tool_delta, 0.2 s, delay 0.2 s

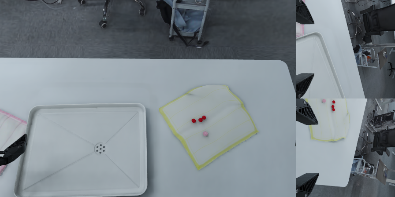R 431 621 233, -30 56 77, 93 -1 36, 96. L -362 628 241, 30 54 78, 93 3 -38, 96. Camera 784, 0 88 47, 100 0 0

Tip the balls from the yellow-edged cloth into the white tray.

R504496520502500499491 L511551526500503499491
